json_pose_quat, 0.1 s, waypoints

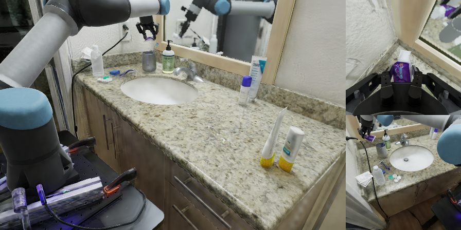R 824 491 180, 40 22 -89, 48 -88 0, 46. Camera -93 -545 379, 66 59 -47, 68 -73 3
{"arm": {"position": [0.824, 0.491, 0.180], "rotation": [0.058, -0.942, -0.240, -0.225], "gripper": 0.046}}

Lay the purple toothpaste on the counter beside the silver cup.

{"arm": {"position": [0.829, 0.506, 0.173], "rotation": [0.061, -0.940, -0.246, -0.227], "gripper": 0.006}}
